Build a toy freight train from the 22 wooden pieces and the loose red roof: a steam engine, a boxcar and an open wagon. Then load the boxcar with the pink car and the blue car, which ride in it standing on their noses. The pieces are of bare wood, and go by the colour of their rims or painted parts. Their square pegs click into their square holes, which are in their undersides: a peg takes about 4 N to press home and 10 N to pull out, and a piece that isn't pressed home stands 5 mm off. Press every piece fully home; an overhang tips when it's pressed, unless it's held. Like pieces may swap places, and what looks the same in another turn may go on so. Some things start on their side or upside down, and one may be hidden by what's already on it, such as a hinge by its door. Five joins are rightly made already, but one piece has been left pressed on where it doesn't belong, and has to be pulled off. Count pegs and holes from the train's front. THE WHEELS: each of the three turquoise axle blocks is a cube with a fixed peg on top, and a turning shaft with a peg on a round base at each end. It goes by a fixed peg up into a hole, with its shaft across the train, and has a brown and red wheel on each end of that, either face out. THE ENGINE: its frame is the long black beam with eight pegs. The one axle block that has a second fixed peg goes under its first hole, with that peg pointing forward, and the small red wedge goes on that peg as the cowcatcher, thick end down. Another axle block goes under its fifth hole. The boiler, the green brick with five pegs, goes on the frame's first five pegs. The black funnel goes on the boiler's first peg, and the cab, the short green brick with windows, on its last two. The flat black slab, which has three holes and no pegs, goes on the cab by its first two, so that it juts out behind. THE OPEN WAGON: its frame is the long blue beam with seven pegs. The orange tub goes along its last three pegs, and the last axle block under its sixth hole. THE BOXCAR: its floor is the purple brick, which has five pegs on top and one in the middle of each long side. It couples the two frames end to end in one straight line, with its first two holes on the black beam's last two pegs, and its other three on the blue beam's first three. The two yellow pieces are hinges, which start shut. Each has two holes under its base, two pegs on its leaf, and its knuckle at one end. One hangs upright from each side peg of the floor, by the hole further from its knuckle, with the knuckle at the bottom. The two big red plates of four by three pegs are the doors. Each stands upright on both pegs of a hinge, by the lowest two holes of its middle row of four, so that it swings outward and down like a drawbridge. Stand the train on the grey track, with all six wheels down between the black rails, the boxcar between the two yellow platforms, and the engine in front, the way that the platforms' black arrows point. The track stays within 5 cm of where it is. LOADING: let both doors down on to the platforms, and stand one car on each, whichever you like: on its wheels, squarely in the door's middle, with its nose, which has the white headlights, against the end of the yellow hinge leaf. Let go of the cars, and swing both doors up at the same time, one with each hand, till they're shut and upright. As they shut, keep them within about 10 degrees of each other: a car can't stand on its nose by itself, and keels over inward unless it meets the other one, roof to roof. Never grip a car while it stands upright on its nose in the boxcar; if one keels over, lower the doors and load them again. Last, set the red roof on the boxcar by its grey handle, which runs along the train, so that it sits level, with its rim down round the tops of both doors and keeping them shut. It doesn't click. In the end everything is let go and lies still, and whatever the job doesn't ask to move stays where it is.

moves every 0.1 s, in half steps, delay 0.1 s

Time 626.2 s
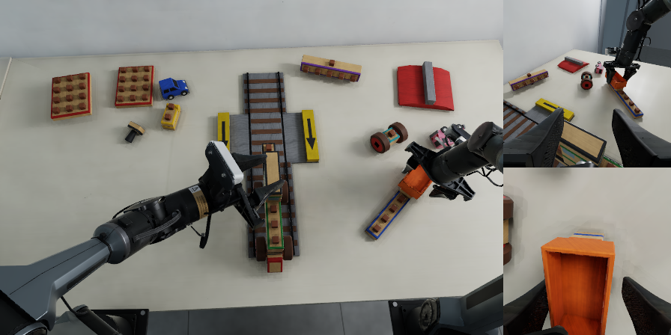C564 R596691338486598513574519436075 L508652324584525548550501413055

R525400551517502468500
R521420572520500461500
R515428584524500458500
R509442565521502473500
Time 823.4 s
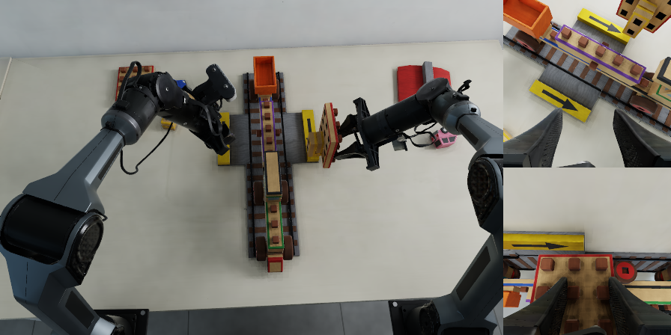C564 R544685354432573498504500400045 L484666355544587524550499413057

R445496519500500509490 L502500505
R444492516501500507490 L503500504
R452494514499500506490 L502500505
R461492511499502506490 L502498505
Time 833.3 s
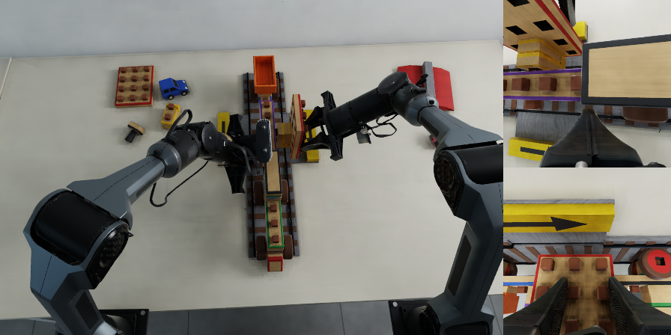C564 R527686360429570498503500400045 L501684346545585526503528404000

L511500501
L509502500
L505502498
hold
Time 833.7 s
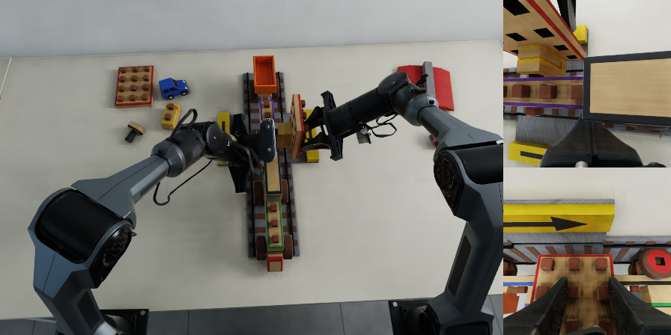C564 R527686360429570498503500400045 L502684347545585527503528404000

hold
hold
R486494493500498504490 L513494497
R472488485499494506490 L522488496500500496500
R454482476496490512490 L535480493502502492500
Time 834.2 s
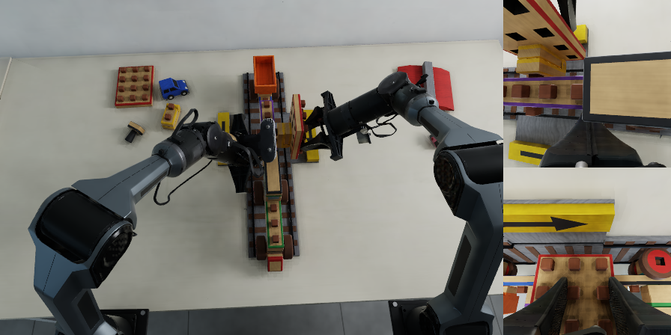C564 R527686360429570498503500400045 L502684347545585527503528404000

R439476466494488515490 L547472493504502488500
R440476467495488513490 L545474492504502488500
R447478468494488512490 L541474494504502488500
R447478468494488512490 L541474494504502488500
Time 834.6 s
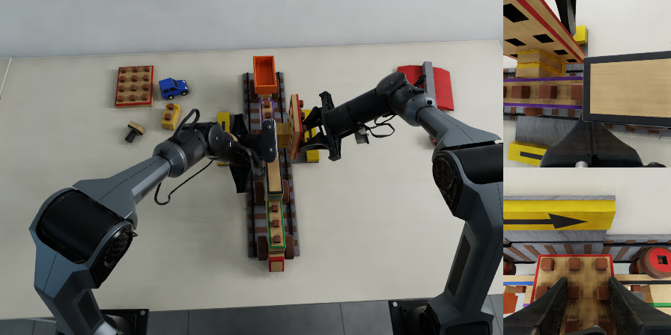C564 R526686359428570498504500400045 L503684346545585527503528404000

R447476468494488512490 L541474494503502490500
R447476468494488512490 L541474494503502490500
R460484477495492509490 L530482495502502492500
R471488483497494505490 L520486497503502495500
R477492488498496504490 L514490498502502496500
R477492488498496504490 L514490498
R484494492 L510492498
R489494494499498502490 L505494498501502498500
R493496496 L503496499
R499498497500500500490 L498498499
R504500500 L496500500500502500500
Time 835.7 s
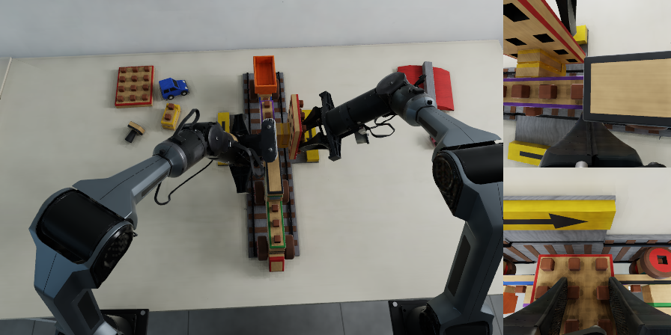C564 R526686359428570498504500400045 L503684346545585527503528404000

R504500500 L494500499
R506500501 L496500500
R509500500 L496500500
R507500499
R507500499
R507500499
R507500499
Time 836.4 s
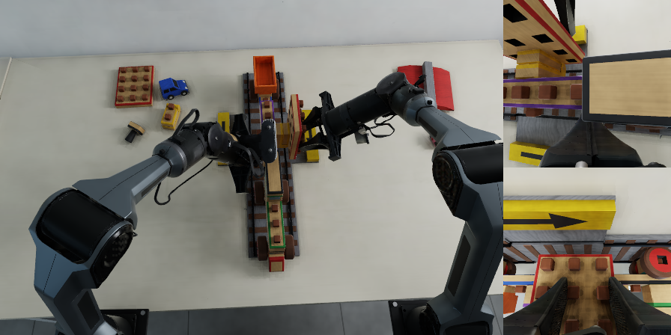C564 R526686359428570498504500400045 L503684346545585527502529404000

R505500498
R505500498
R505500498
R505500498
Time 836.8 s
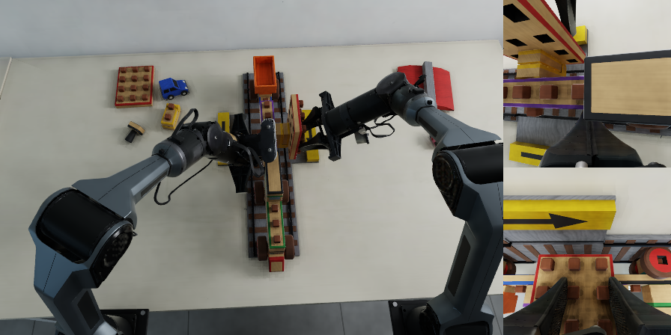C564 R526686359428570498504501400045 L503684347545585527503528404000

R505500498
R505500498
R504500500
R504500500
R504500500
R504500500
R504500502
R504500502
R504500500
R504500502
R504500502
R500500500501502498514 L470498505500496500540
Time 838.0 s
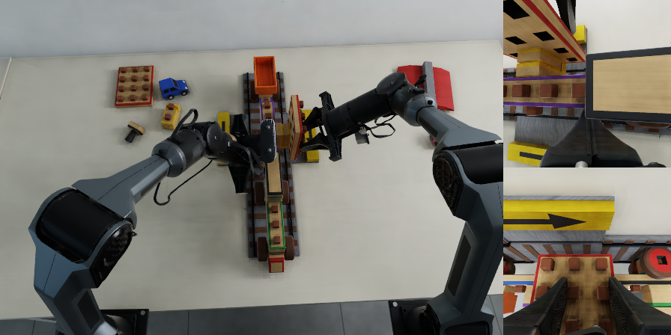C564 R526686359428570497505501400045 L502684346545585526503528404006

R497500501502502501514 L441498510500494500540
R496500500502502501511 L428498513500492500540
R496500500 L437496535499482497526
R496498503 L450494558500472496512
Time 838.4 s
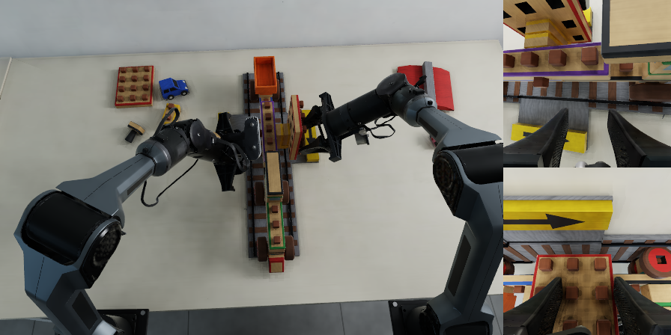C564 R526686359428569497504500400057 L491684350543585529509528404055

R498498504 L465494554498472495500
R498498504 L466496561498468495500
R498500504 L460498569498464495500
R498500504 L467500560500470496500
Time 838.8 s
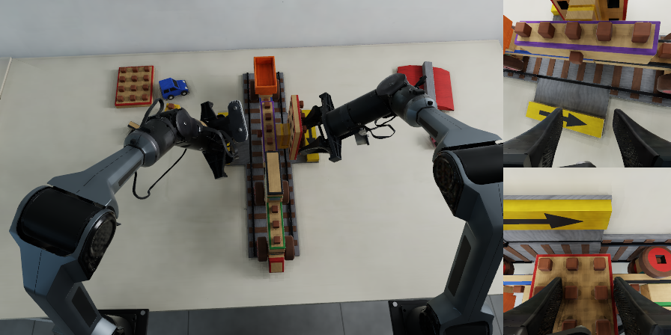C564 R526686359428569497504500400057 L486683358541585534524526406056

R508494502 L461498563500468496500
R517488498 L456498572503464495500
R517488498 L461498563503470495500
R529482492 L457496566505468496500
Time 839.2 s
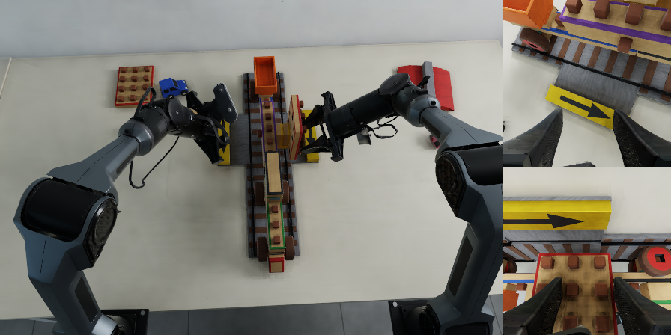C564 R528684359428569499503501400057 L479683367537584540543523413056

R538476488 L451496569503464495500
R533480488 L457496561505468496500
R521488490 L452494563505466494500
R506498492 L447494567505466494500
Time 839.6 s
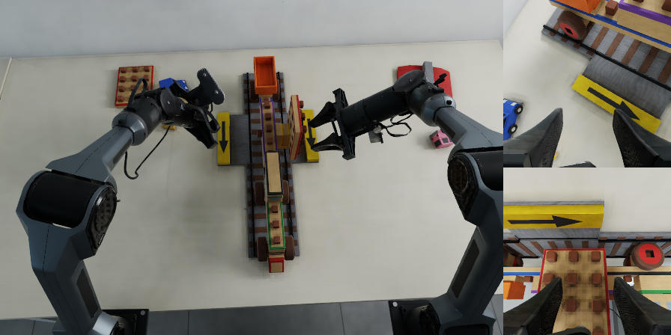C564 R533680358427569499502501400057 L472683375532583545556522420056

R501502494 L454494559505470494500
R500502496 L448494561506468492500
R500502496 L443494563506466492500
R500502496 L451494556505470494500
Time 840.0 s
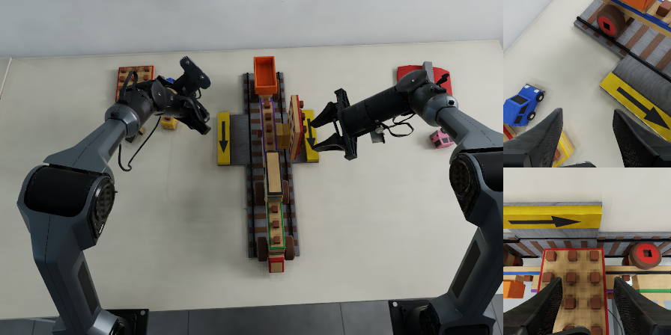C564 R533680358427569499503501400057 L463683384527582551572519433056

R500502496 L444492557506468492500
R500502496 L438492560509466491500
R500502496 L447492554508470493500
L440492555508468493500
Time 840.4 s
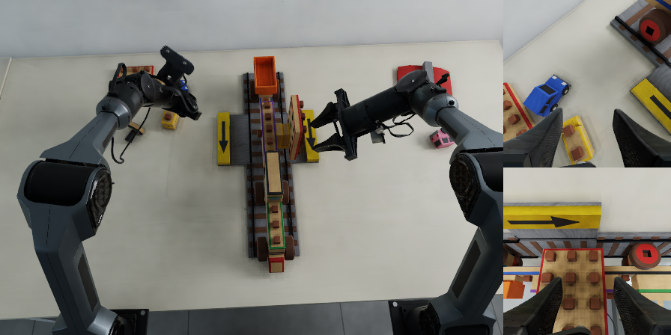C564 R533681357428569498503501400057 L454682391521580556583516447056

L435490556509466491500
L443492549508470493500
L437492548509470491500
L430490552512466490500
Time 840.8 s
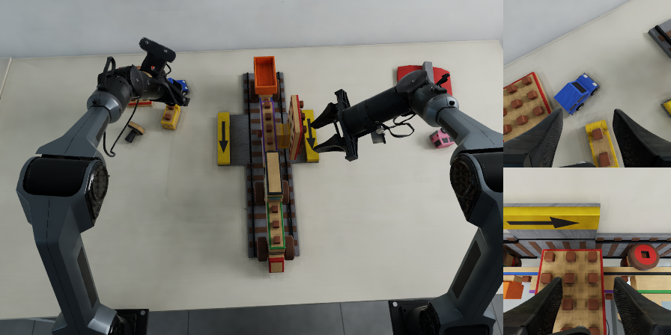C564 R533681357428569498503501400057 L446682397516579560591513460056

L440490546511472492500
L435490547511470492500
L429490547512468490500
L438488542511472492500
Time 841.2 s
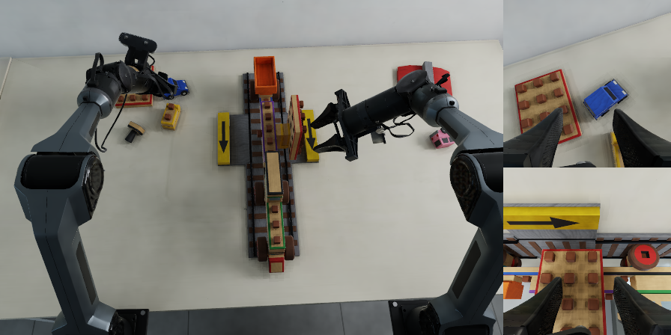C564 R533681357428569498503501400057 L434682403508576564597508478056

L431488541512470490500
L429488542514468491500
L435488539514472491500
L440492534513474493500
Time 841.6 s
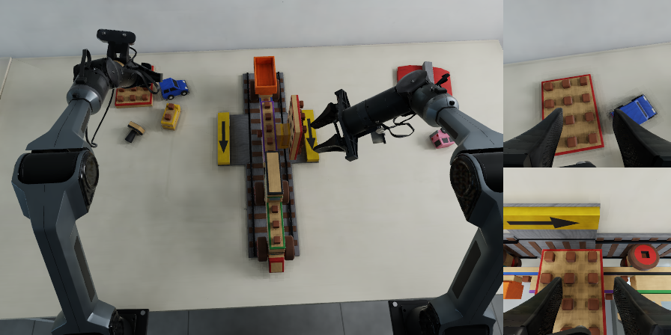C564 R533681357428569498503501400057 L423681408502574568600503495056

L448496532512480495500
L458498530512482495500
L463498528511486497500
L473494522510490498500
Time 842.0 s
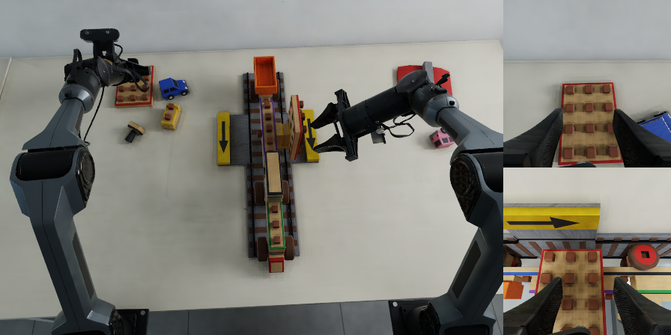C564 R533681357428569498503501400057 L417682410498572569600499503056

L485498521509494500500
L492502520508496502500
L496506521508498502500
L498508521505500503500
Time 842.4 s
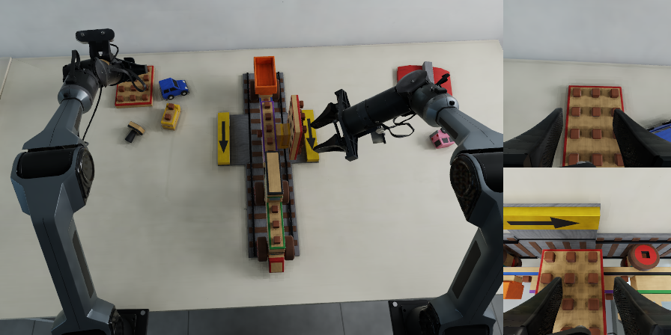C564 R533681357428569498503501400057 L415684411497572570600499506056

L498506521505500503500
L499504520507500504500
L500500513505500503500
L500496513506500501500
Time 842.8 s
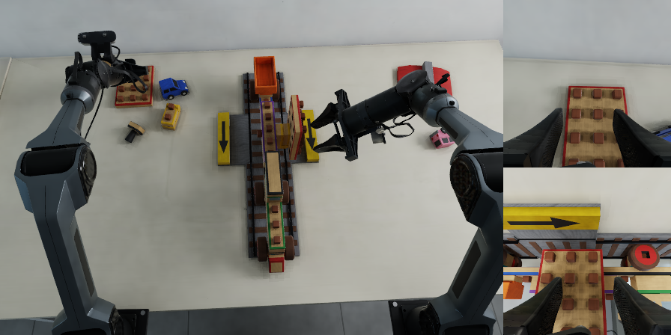C564 R533681357428569498503501400057 L415686412497572570600499506056

L500494513506500501500
L500492513507500504500
L500492513508500502500
L500492513508500502500
L501492512506500501500
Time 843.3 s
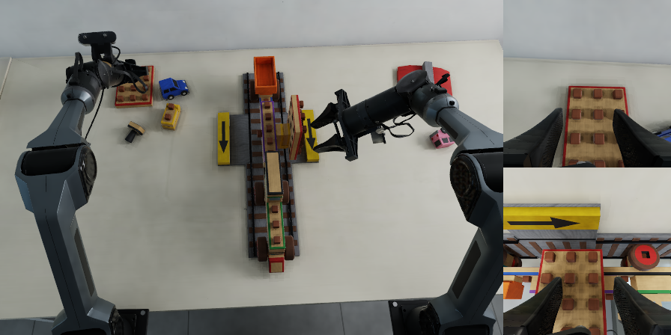C564 R533681357428569498503501400057 L415686413496571570600499506057

L501494512
L502494510
L502494510
L501494512
L502494510
L502494510
L502494510
L502494510
L502494510
L502494510
L503512515
L503526520
L502536519
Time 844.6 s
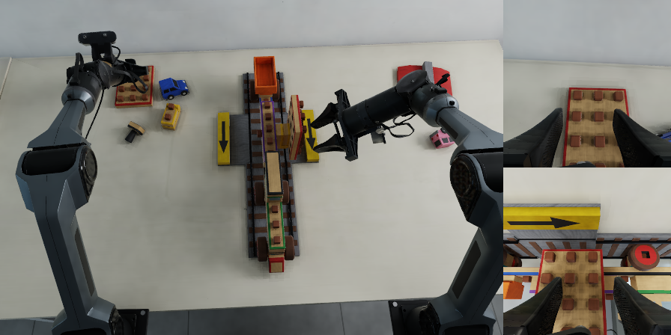C564 R533681357428569498503501400057 L415689414496571570600499506057

L503524513
L503518513
L503512515
L505510516
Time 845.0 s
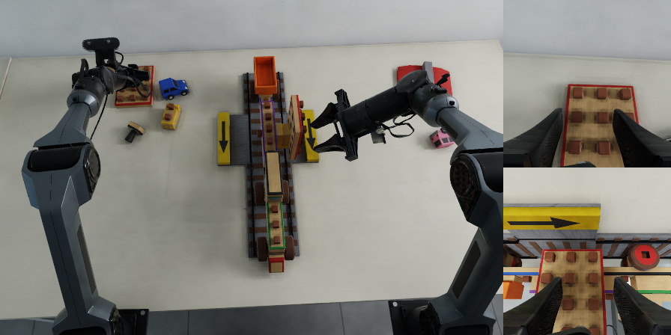C564 R533681357428569498503501400057 L414694415496571570600499507057

L504512513
L504512513
L506510514
L506510514
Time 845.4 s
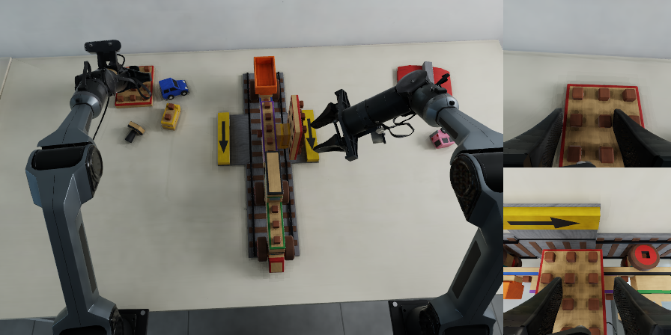C564 R533681357428569498503501400057 L414697416496571570600499507057

L505504512
L506500510
L507494508
L507494508
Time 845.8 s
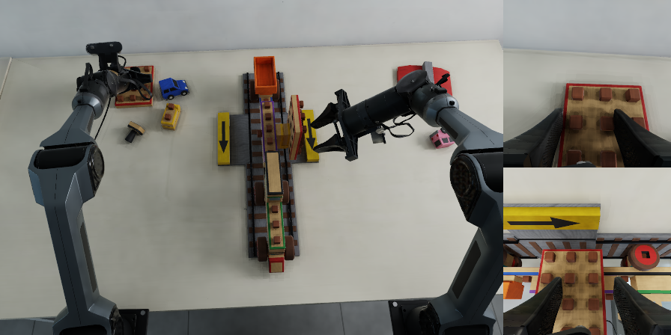C564 R533681357428569498503501400057 L414697417496570571600499507057

L507494508
L507492508
L507494508
L505494507
L506494505
L508494506
L508496506
L506496505
L506496505
L506496505
L508496506501502503500
L508494506
L506496505
L505498503
L504502500
L504502500
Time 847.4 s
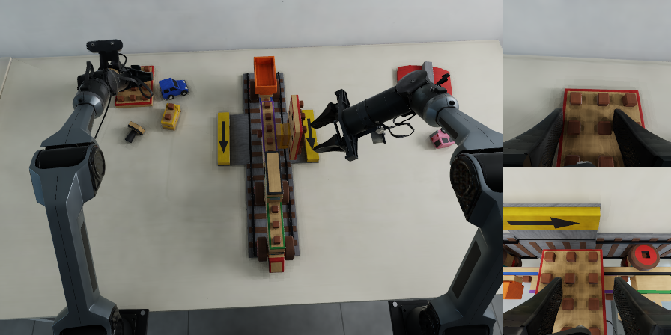C564 R533681357428569498503501400057 L415697418496570571600500506057

L504502500
L504502500
L504502500
L504502500
L504502500
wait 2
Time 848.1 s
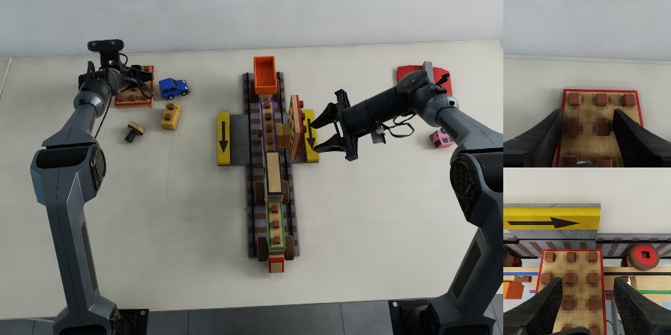C564 R533681357428569498503501400057 L415697418496570571600500506057

hold
hold
L500500500500500500460
L500500500500500500460
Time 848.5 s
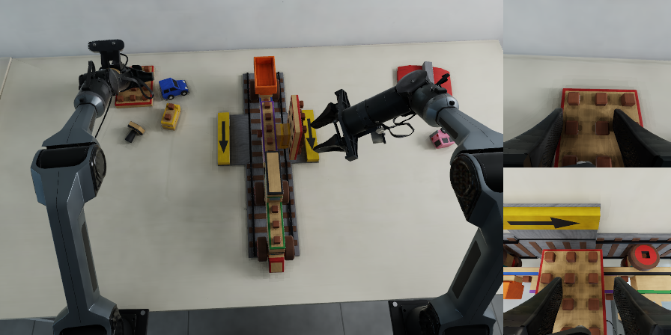C564 R533681357428569498503501400057 L415697418496570571600500506045

L500500500500500500460
L500500500500500500460
L500500500500500500460
hold
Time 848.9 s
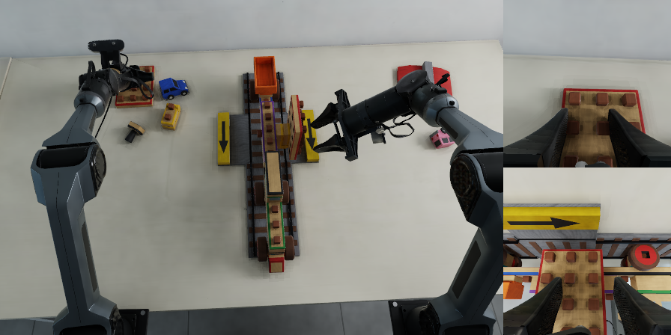C564 R533681357428569499503501400057 L415697418496571571600500506045

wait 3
R503494506509496496500 L498470499
R508490511519490490500 L497440496
R511486514524488488500 L496418495503500499490
R510480519530486486500 L497400485509504500490
R511478522531484487500 L498390474513510500490
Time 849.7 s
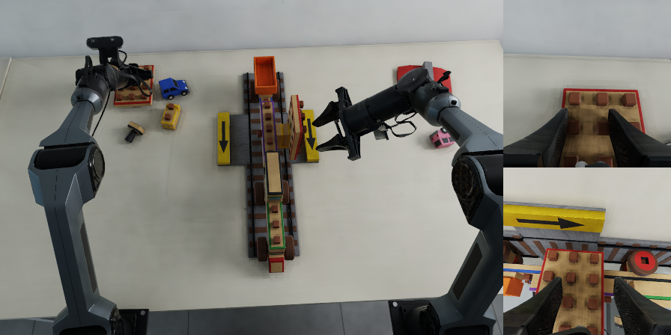C564 R535679358432573501509510401057 L416690416497572569600500505045

R510478521531486489500 L501404467512514502490
R509478522531484489500 L497422453511514501490
R509476522531484487500 L495434439509516500490
R509476522529484488500 L495442439509514500490
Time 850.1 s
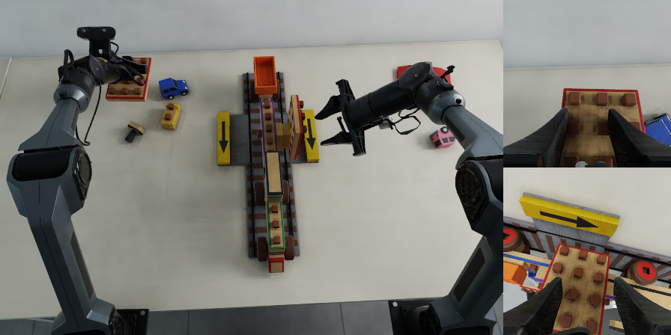C564 R537677361437577507519525405057 L418679408504571571600499495045

R509474522531484487500 L493458436510514503490
R510474523531484487500 L494472429510512503490
R509474522531486487500 L491484430507510504490
R509468527534482486500 L489502434503508504490
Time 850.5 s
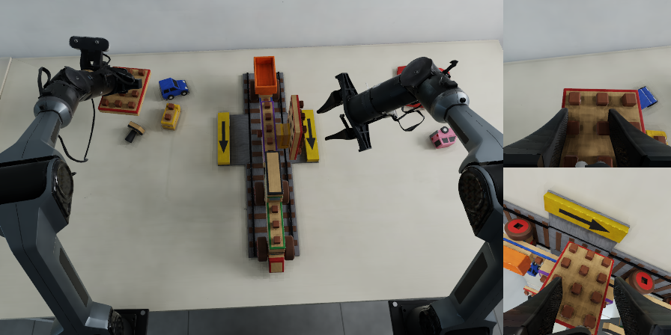C564 R539673363442580514531538413057 L419676394512570571599500484045

R510464528538480483500 L487516435501506503490
R511460531541478481500 L485522447
R513456531542476479500 L484524460501500503490
R512452533542476479500 L485508481
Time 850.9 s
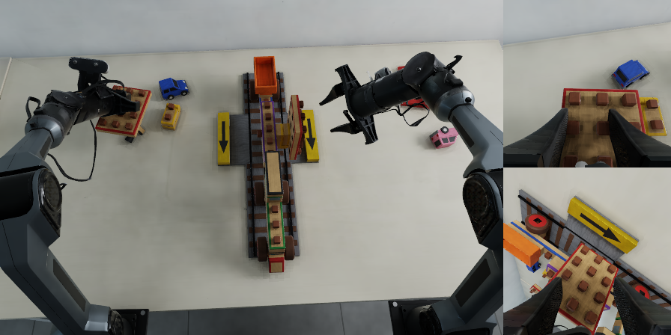C564 R540669366446582522543549424057 L419681385514571569598499480045

R511452531542476479500 L486494493
R509450530542476479500 L488486498504496502490
R509448531543476477500 L487484500504496502490
R509446531543476477500 L487486500504496500490
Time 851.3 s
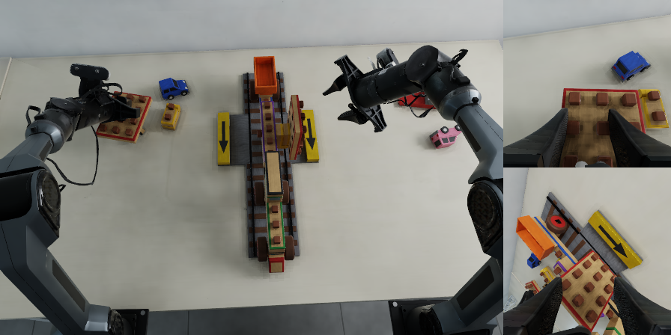C564 R542662369452582532559557442057 L419682385514572568598500480045

R508444529543476477500 L487486500504496500490
R508442529541474476500 L487486500
R506442528541474476500 L488486501
R504440527542474475500 L489486499
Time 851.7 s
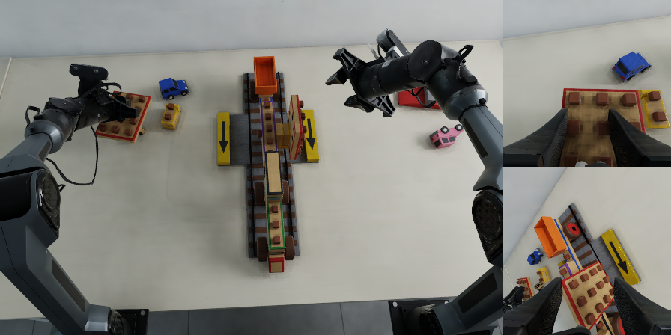C564 R543654373457579543574558467057 L419682385514571569598499481045

R504438527542476475500 L489486499
R502436526542476475500 L489486499
R503436524542476475500 L489488499
R500434522541476474500 L489488499
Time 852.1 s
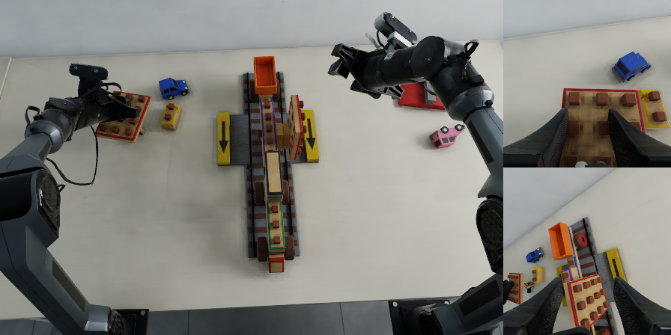C564 R544646376461575553585552489057 L419682385514571569598499481045

R500434522541476474500 L491490500
R496434521541474474500 L491492500
R496434521541474474500 L491492500
R493434519539474473500 L491492500
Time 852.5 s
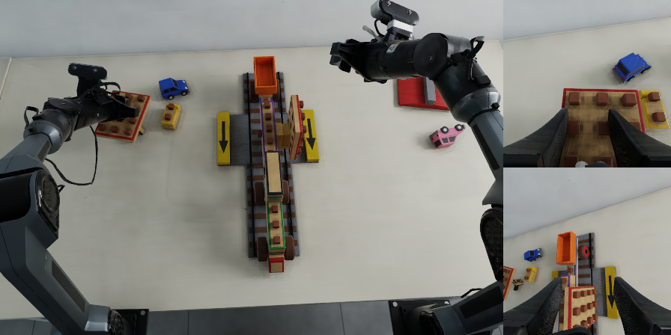C564 R544639378463571560591541508057 L419682385514571569598499481045

R492436516540474471500 L491492500
R488438514538474470500 L491492500
R486438513538474470500 L491492500
R482442513537474472500 L493494501
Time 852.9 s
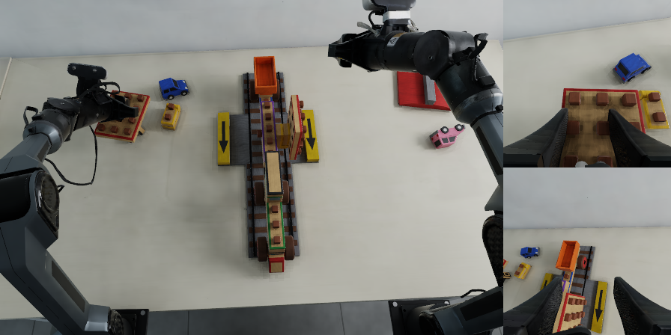C564 R542632379464566566593523528057 L418681385514571569598500481045

R480444512535472471500 L496496500
R474452511533470470500
R469458511533470472500
R463468510530468473500
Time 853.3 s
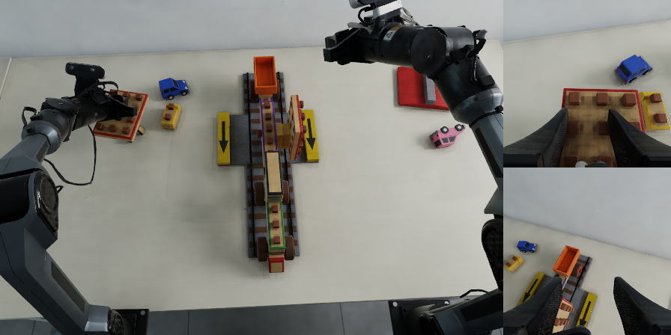C564 R537626379462560570588500548057 L418681385513570570598500482045

R459474510528466472500
R448492509523464473500
R437512508517462475500
R430536504507464481500
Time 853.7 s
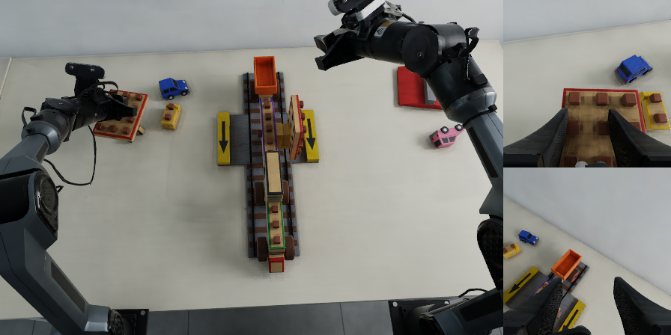C564 R531624379457559569576482562057 L417681385513570570598500482045

R428550504501464485500
R435550500497470489500
R439556496491472495500
R439560491485476499500
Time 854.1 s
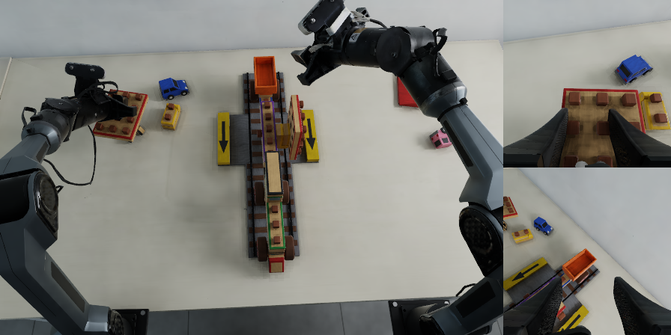C564 R520634379449564558561479576057 L417681385513570570598500482045

R438564488484476501500
R453548491487484500500
R460544491487486503500
R464538491487488504500
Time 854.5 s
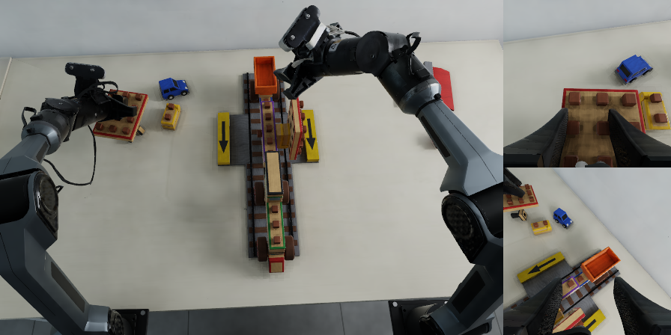C564 R513643377445568549554484583057 L417681385513570570598500482045

R466538492486490506500
R469534491487492504500
R472528492489492503500
R476522494491494504500
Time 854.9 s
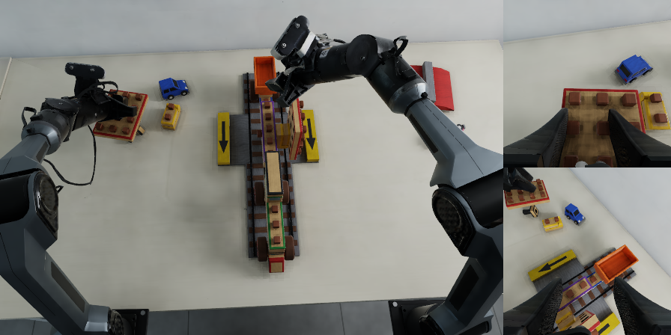C564 R509649375442570541551492586057 L417681385513570570598500482045

R479518496491496504500
R484516496491496504500
R484516496491498504500
R484514496493498505500
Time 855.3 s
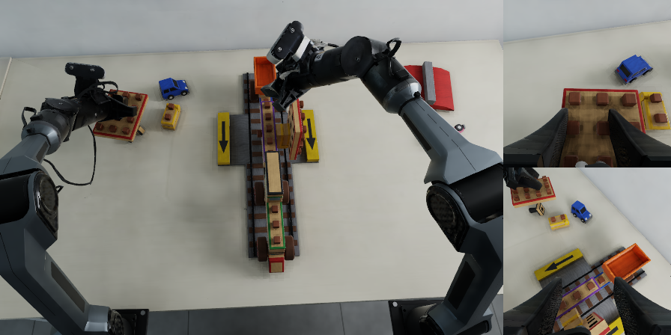C564 R508651374441571537549496587057 L417681385513570570598500482045

R484516496493498505500
R488512498494498503500
R489512499
R493508501
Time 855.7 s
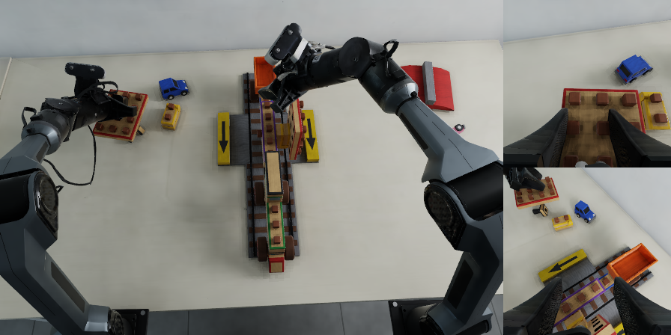C564 R506653373439571535549499587057 L417681385513570570598500482045

R493504501
R493502501
R493502501
R493502501
R493502501
R493502501
R493502501
R495502502
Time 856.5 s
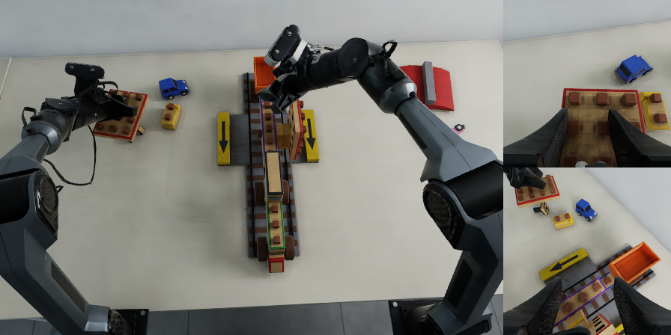C564 R506653373439572534549500587057 L417681385513570570598500482045

R496500503
hold
hold
hold
